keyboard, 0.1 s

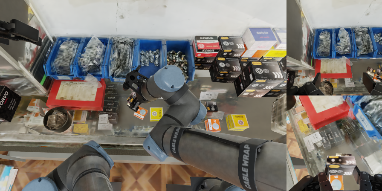R -43 640 323, -38 90 23, 47 -3 88, 51. L -321 302 329, 4 87 48, 100 -1 -7, 88. Camera 734, -1 88 48, 100 1 0

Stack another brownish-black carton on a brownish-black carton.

R> r1 k2 l3 x40
